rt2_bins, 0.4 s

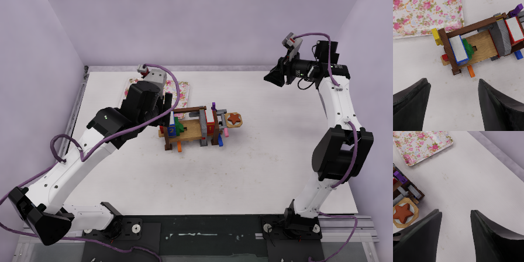R 470 -241 275, 55 75 -37, 79 -62 -7, 35. L 294 139 290, 80 -19 -56, -22 -98 1, 62. Camera -189 24 952, 53 -1 -85, 0 -100 0

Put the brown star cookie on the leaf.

0 128 128 128 128 128 128 150 121 161 126 129 130 132 72
